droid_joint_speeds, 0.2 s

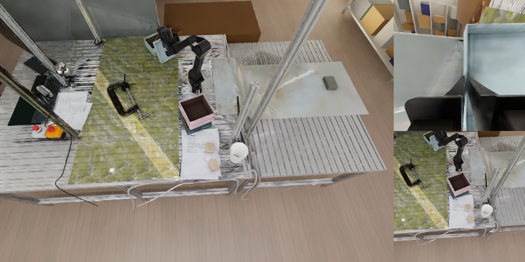R joints -137 76 32 23 17 92, 233 -318 175, 40 -85 -35, -22 28 -93, 2. Camera 2 865 1084, 0 -45 -89, -100 0 0

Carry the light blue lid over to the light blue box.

[-0.03, -0.01, -0.01, 0.02, 0.01, 0.02, 0.98]
